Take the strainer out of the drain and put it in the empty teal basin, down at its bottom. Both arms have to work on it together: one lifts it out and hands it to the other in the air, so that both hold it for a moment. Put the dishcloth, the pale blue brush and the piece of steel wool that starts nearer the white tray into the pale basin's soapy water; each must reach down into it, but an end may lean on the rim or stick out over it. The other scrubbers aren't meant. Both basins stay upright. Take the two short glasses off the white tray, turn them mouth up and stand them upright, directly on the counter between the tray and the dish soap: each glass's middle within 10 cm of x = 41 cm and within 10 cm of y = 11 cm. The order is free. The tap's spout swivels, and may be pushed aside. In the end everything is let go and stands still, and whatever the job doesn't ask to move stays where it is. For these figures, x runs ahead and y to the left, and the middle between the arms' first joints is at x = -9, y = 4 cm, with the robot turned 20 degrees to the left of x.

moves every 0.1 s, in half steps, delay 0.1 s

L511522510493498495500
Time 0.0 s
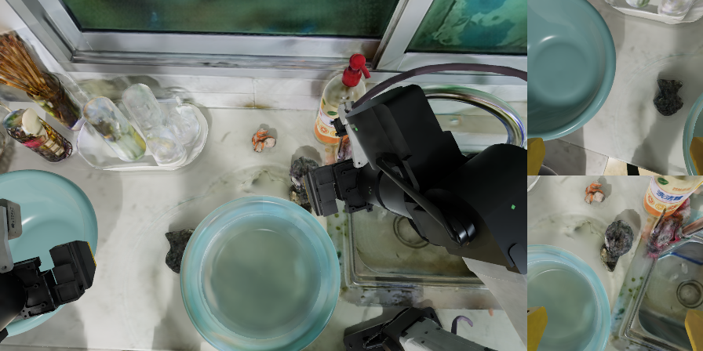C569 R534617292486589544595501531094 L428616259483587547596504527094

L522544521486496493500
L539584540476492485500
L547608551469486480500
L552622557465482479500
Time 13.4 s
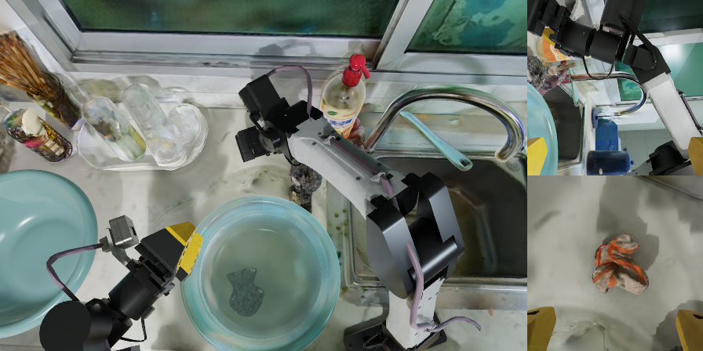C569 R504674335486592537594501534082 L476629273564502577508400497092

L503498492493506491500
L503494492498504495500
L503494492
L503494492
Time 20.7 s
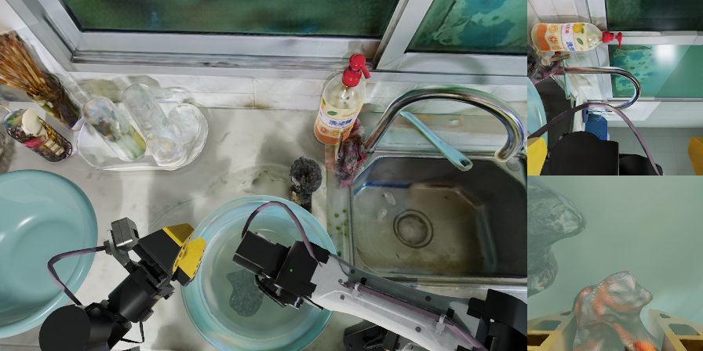C569 R513684260495600505561499579043 L477628272566501576502400500092

R495514490
R494506494
R492500497501502504518
R492500497501502504518
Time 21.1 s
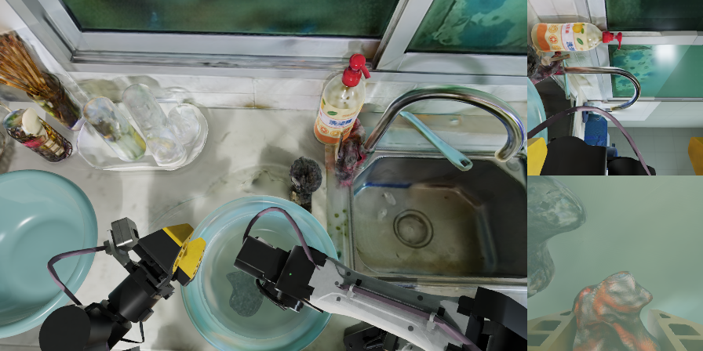C569 R513687259495600504560499580043 L477628272566501576502400500092

R492500497501502503510
R492498499
R492498497
R496498501
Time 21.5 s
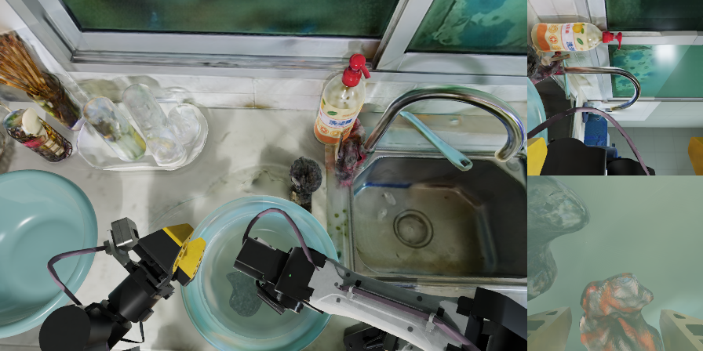C569 R513687259494600504561500579059 L477628272566501576502400500092

R496498501
hold
hold
hold
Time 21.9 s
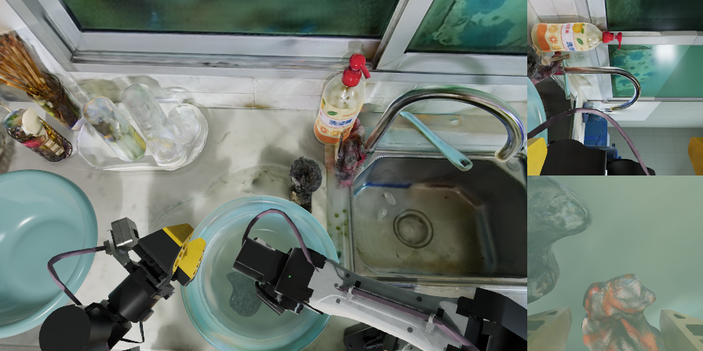C569 R513687258494600505561500579059 L477628272566501576502400500092

R501472503499506502500
R505446504499512502500
R509398512503522503500
R501356526507532511500
R517348542511548517495
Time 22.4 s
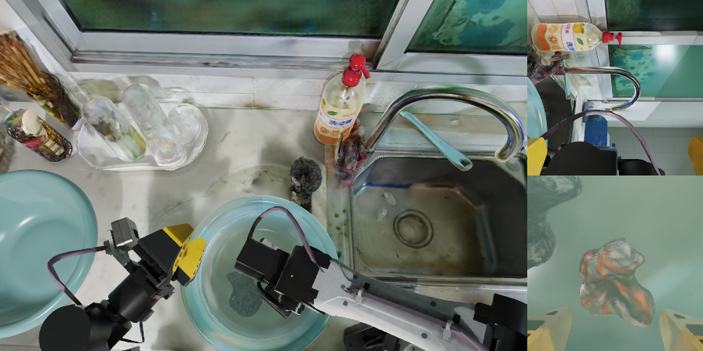C569 R517679257500600502565499576059 L477628272566501576502400500092

R542364554512560515495
R572402560509566510492
R585428565510568508492
R601452566511568504492
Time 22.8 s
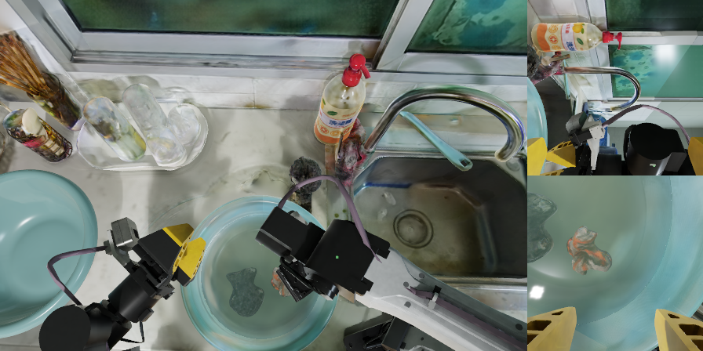C569 R525661263497600504585500553051 L477628272566501576502400500092

R613462564511566504492
R627478561512562502492
R640496553509558499494
R648518538504550495500
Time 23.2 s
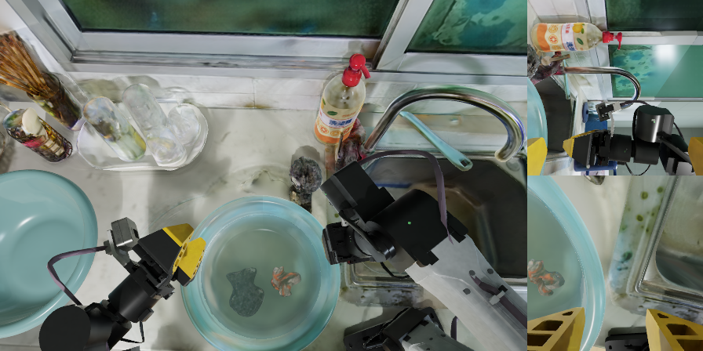C569 R544656274497600509599502514040 L477628272566501576502400500092

R647532534502542494500
R640546531503536497500
R632558529503530497500
R619578524503526499500
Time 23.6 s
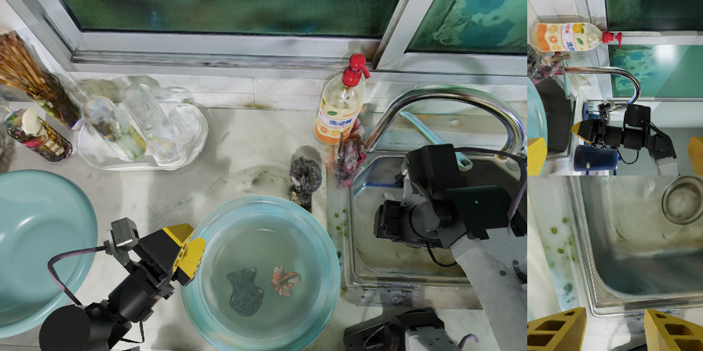C569 R568662283502599514598501480039 L477628272566501576502400500092

R608596520502524501500
R595610515501522503500
R583618511501520504500
R571626509498516506500
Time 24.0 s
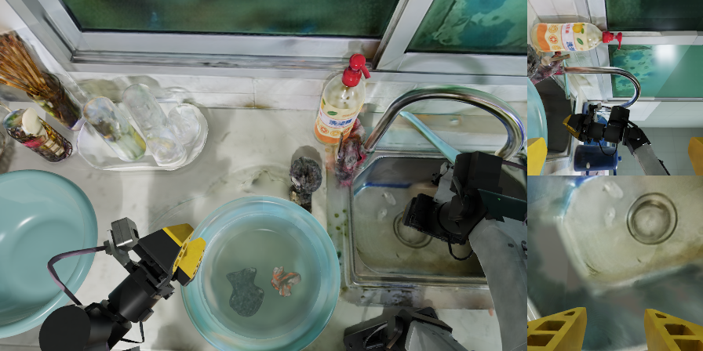C569 R586675289506598519593502462039 L477628272566501576502400500092

R564630504496514505500
R549632499492508505500
R540630495487506506500
R527620491485500505500
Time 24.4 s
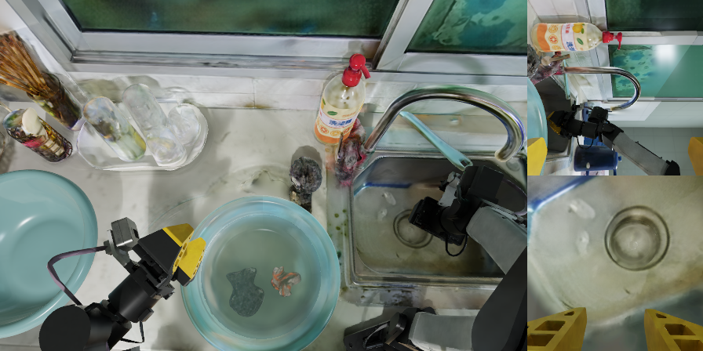C569 R600699294508598520587503451039 L477628272566501576502400500092

R520608490483498505500
R518586492486496503500
R520568497489496500500
R528542512
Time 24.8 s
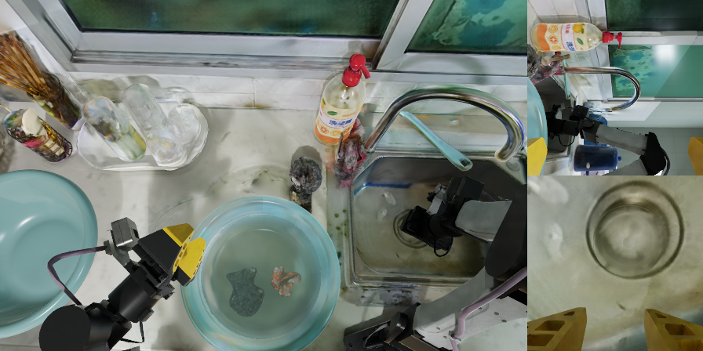C569 R601718292503599511587503450039 L477628272566501576502400500092

R526526516499498496500
R524512511
R521504507
R521500507
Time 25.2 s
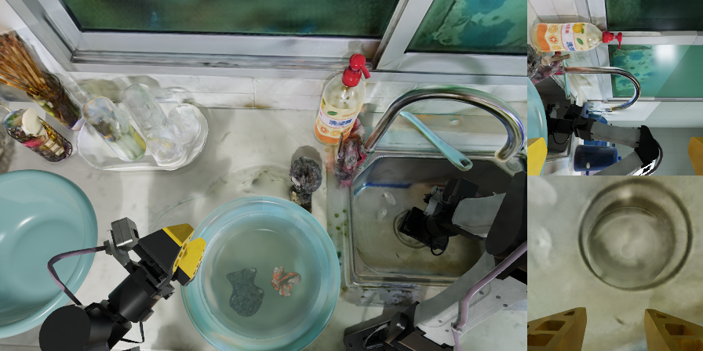C569 R602723293503599510587503451039 L477628272566501576502400500092

R521500507
R519500507
R516498504
R510500502
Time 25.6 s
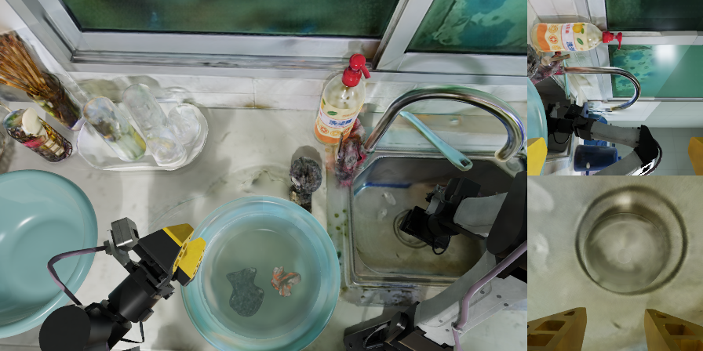C569 R603723294504599511587502451039 L477628272566501576502400500092

R504500499
hold
hold
hold
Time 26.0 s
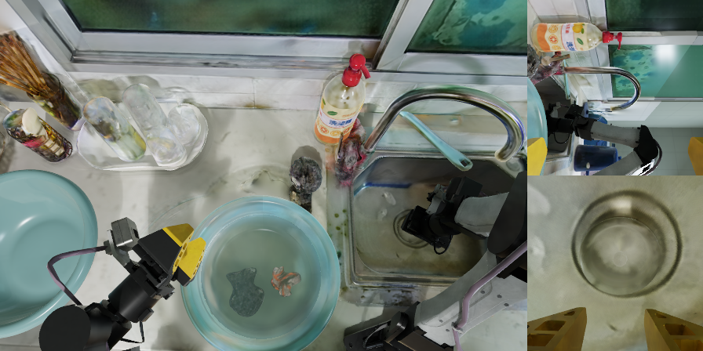C569 R604723294505599511587501451039 L477628272566501576502400500092

R504522506
R509544512
R512566513
R511572510
R509566510
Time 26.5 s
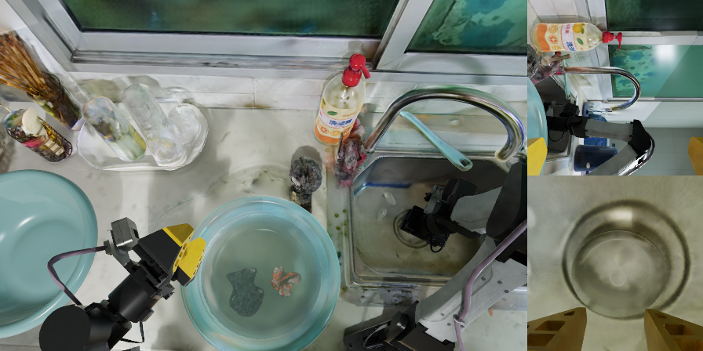C569 R606731296505599511587501451038 L477628272566501576502400500092

R505558508
R502542505
R501532503
R500516500
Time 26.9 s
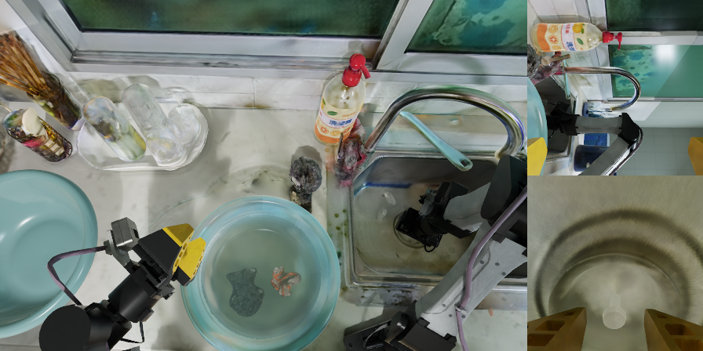C569 R607740298505599511587501451038 L477628272566501576502400500092

R499508502
hold
hold
R498502499499500502494
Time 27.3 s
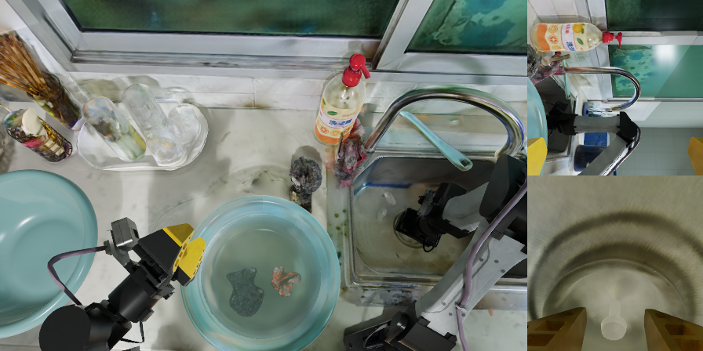C569 R607742298505599511587501451038 L477628272566501576502400500092

R499502497499500502494
R498500499499500502488
R497500497499500502488
R496500499499500502488
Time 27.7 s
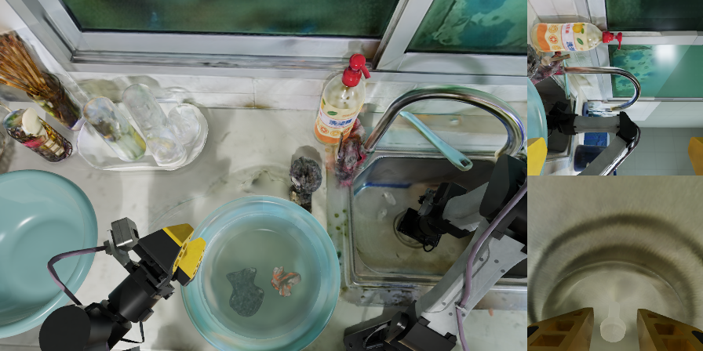C569 R608742298505599511587501451029 L477628272566501576502400500092

R497500497499500502488
R497500497499500502489
R499500497499500502491
R499500497500500500495
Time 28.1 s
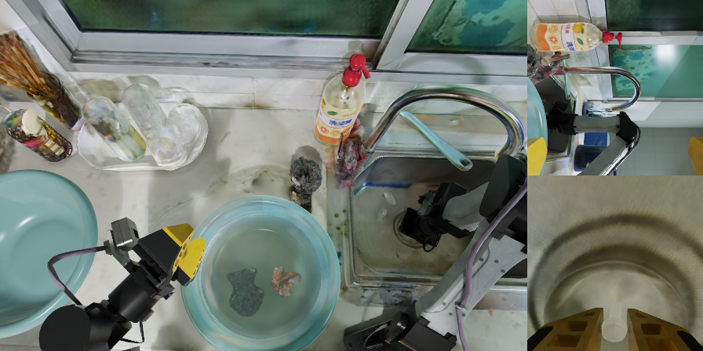C569 R607742298505599511587501451015 L477628272566501576502400500092

R498500499500500500495
R499500497500500500495
R499500497500500500504
hold
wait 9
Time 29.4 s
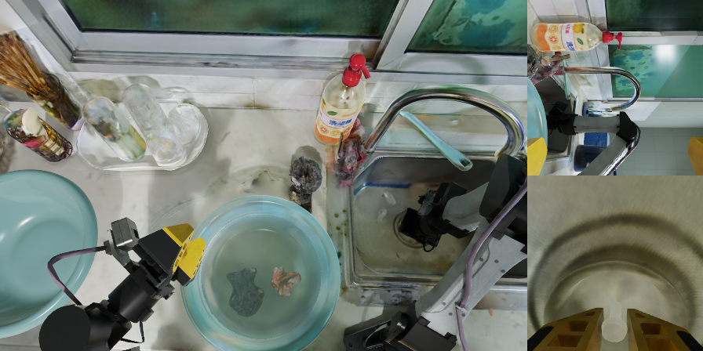C569 R607742298505599511587501451015 L477628272566501576502400500092

R499478497
R499456497
R495418496
R491390495
R481370487
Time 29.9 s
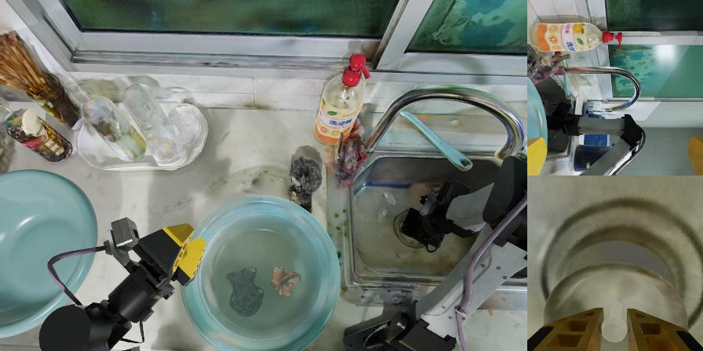C569 R606737296504600509587501451015 L477628272566501576502400500092

R476358491510500495500
R470350489511502493500
R464350489511500493500
R457354491513500500504
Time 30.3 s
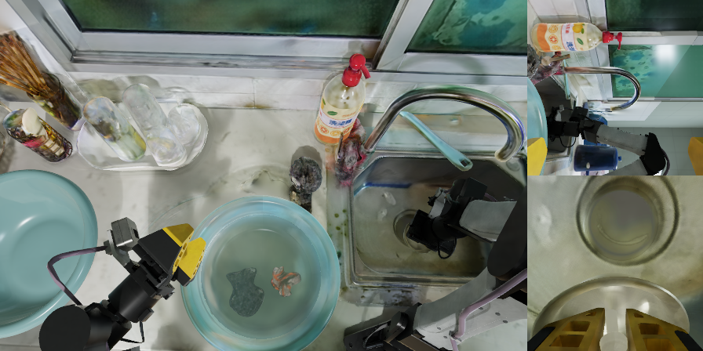C569 R600713288502600506588501452013 L477628272566501576502400500092

R452358491513500505500
R442360500514496514500
R433358516516494521500
R429354538523492530500
